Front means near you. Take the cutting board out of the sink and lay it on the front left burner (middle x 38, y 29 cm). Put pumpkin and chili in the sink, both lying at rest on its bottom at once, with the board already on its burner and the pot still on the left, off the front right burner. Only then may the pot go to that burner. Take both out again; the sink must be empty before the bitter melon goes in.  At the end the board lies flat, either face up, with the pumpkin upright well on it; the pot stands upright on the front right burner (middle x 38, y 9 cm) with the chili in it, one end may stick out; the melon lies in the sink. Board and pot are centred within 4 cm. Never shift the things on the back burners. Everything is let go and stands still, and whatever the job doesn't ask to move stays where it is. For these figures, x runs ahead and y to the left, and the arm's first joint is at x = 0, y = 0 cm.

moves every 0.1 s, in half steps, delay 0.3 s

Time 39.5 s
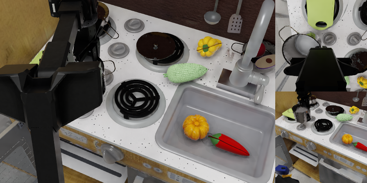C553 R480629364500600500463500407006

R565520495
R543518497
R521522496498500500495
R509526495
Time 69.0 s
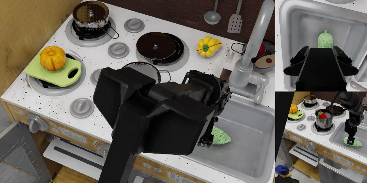C553 R535654337508599509478511403056

R494474483
R493492491
R493500493
R493500493
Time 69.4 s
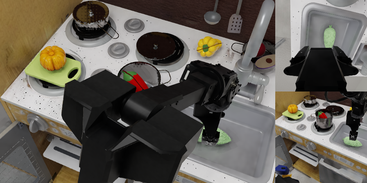C553 R535641332509599510477512403056

R494500495
R494500495
R494500495
R496500498
hold
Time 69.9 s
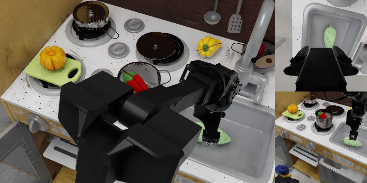C553 R534640331509599510477511403056

hold
hold
hold
hold
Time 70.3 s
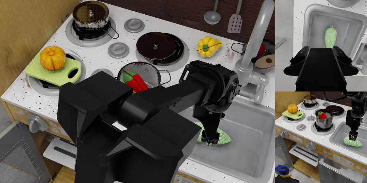C553 R534640330508599509477511403056

hold
hold
hold
hold
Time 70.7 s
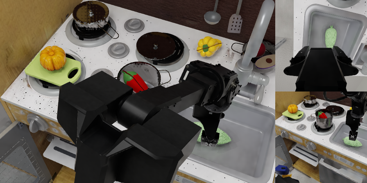C553 R534640330508599509477511403056

hold
hold
hold
hold
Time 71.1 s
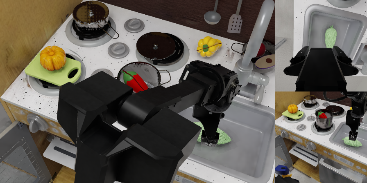C553 R534640330508599509477511403056

done
